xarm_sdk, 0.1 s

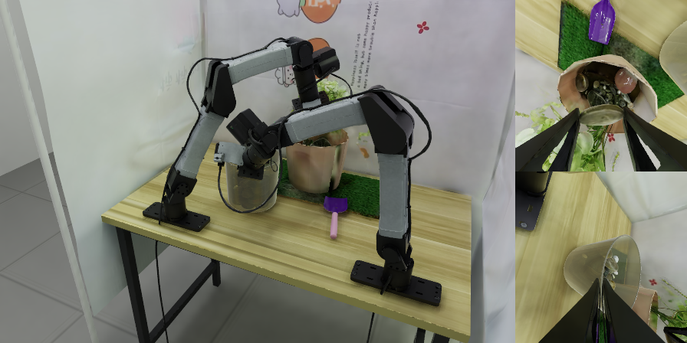R 106 136 154, 53 55 -65, 68 18 71, 7. L 329 8 224, 24 -18 -95, -46 84 -28, 59. Camera -784 -325 676, 80 38 -47, 43 -90 0
right.set_servo_cartesian([105.5, 135.9, 153.8, 132.5, -16.0, 121.8])
right.set_gripper_position(57)
left.set_servo_cartesian([328.9, 8.1, 224.0, -163.7, 6.9, -149.4])
left.set_gripper_position(509)

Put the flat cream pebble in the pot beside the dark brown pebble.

right.set_gripper_position(11)
left.set_servo_cartesian([328.2, -4.0, 224.1, -163.5, 7.6, -151.3])
left.set_gripper_position(463)
